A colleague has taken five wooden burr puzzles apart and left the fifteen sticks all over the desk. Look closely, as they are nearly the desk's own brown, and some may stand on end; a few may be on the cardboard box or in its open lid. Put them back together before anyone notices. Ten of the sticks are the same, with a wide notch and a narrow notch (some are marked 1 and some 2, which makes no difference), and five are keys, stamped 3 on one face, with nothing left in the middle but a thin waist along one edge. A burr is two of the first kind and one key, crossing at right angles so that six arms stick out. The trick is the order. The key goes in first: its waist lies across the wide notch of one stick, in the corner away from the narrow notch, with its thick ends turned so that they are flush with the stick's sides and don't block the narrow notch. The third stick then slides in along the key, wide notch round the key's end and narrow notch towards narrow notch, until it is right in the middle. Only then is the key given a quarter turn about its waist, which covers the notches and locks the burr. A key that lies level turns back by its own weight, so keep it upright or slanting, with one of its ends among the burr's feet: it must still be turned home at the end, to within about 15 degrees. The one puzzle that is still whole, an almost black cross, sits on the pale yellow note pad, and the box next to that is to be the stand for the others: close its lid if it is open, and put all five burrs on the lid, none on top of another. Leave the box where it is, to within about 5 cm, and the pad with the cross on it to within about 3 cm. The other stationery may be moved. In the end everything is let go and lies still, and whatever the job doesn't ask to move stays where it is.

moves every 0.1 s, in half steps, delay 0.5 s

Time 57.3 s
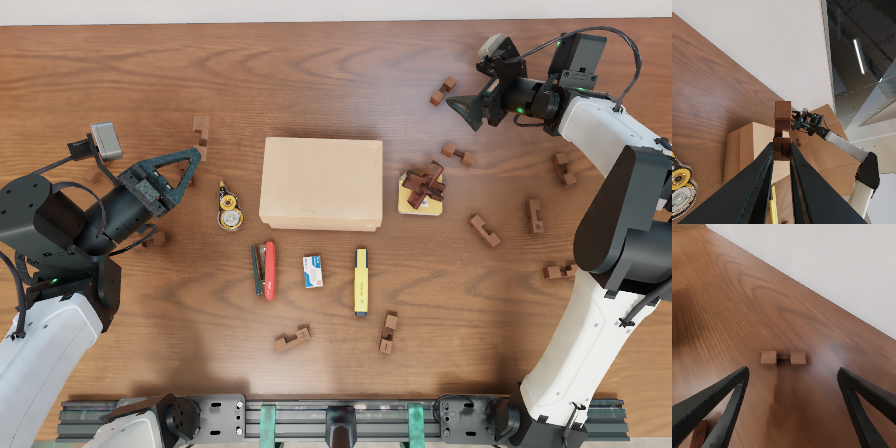C576 R560663365437554556565497576091 L454622311565518574547414480018

hold
hold
hold
hold
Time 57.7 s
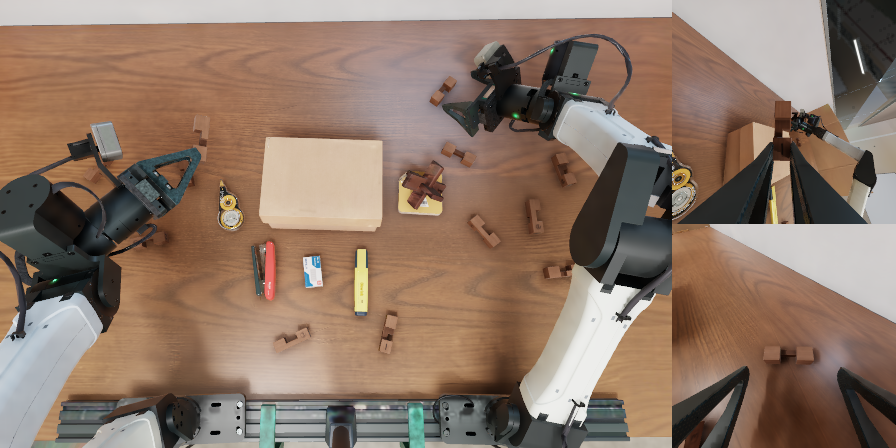C576 R559667364435554554563500577091 L454622311565518574547414480018

hold
R488508509
R474514517
R467518520499502497500
